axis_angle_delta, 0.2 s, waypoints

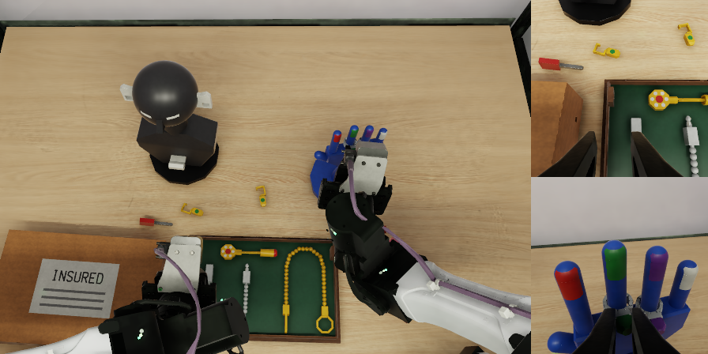R 351 -151 170, 97 -10 -21, -11 -99 -1, 11. L 179 112 111, 71 -2 -71, -4 -100 -1, 25. Camera 6 -1 871, 40 -1 -92, -1 -100 1

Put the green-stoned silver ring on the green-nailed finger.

right position: -0.1 0.0 -0.3; rotation: -0.81 0.55 -0.22 0.7; gripper: 0.0
left position: 0.0 0.0 0.0; rotation: 0.52 0.79 -0.34 0.7; gripper: 2.6
